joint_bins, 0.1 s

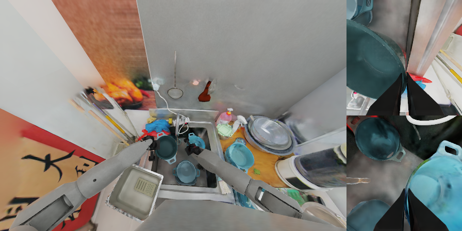R joints -13 -30 56 81 -43 -36 -20, 491 -84 178, 47 16 -87, 49 -87 10, 6. L joints 12 48 -47 -108 -75 -37 64, 444 203 334, 25 -2 -97, -4 100 -3, 9. Torso joints -132. Base. Camera 161 57 1092, 62 0 -79, 1 -100 0

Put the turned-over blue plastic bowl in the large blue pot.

133 126 121 142 122 119 116 0 128 128 128 128 128 128 128 0 128 128 128 128
